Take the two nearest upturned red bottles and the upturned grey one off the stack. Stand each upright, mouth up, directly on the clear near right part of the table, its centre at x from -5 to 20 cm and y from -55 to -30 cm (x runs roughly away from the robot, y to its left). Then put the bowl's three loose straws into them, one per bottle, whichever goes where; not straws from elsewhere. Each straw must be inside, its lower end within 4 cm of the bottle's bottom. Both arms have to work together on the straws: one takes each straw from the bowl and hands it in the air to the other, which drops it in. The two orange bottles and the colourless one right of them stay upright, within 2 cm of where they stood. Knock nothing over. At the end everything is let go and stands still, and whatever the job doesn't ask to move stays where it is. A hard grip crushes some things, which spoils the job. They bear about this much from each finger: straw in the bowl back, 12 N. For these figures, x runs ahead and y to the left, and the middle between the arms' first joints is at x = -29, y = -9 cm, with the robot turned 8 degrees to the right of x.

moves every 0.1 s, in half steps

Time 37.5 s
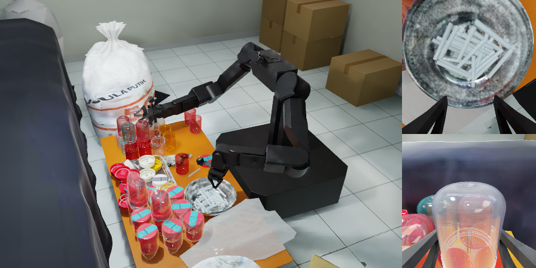C534 R412767684411501455455500589069e512758756 L518783567494600502539500592059e597730547

R499482508
R501496509
R501496509
R501496509
R502496507
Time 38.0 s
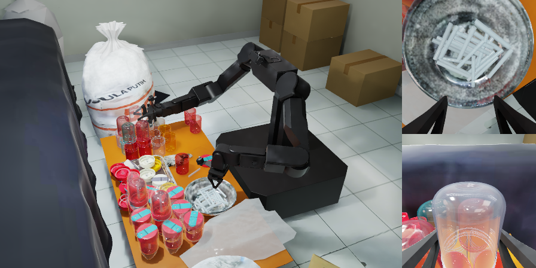C534 R411766685411500455455500589069e512757756 L518783567494600502539500592059e597730547

R501498504
hold
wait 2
R527502514
R554502528
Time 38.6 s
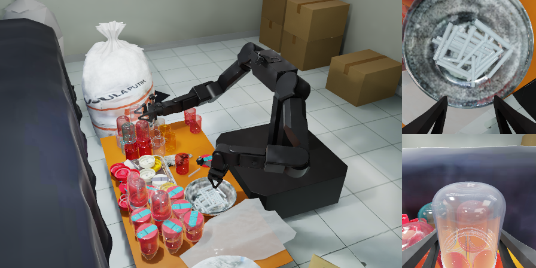C534 R414764687410499456456500590069e514758759 L518783567494600502539500592059e597729546

R565508532
R566510528 Le494464487
R568498524 Le491454484
R562496522 L503496491
